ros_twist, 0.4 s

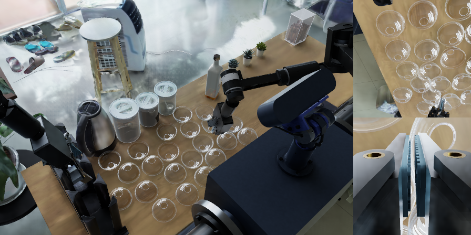R 445 -270 80, 32 -15 -93, 84 -41 36, 3. L 405 307 391, -1 -31 -95, 98 -19 5, 84. Camera -120 393 1114, 53 -42 -74, -62 -79 0

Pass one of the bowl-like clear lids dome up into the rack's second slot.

right_twist: {linear: {x: 0.002, y: 0.035, z: 0.052}, angular: {x: 0.09, y: 0.00, z: -0.02}}
right_gripper: {position: 0.003}
left_twist: {linear: {x: 0.000, y: 0.000, z: 0.000}, angular: {x: 0.00, y: 0.00, z: 0.00}}
left_gripper: {position: 0.084}
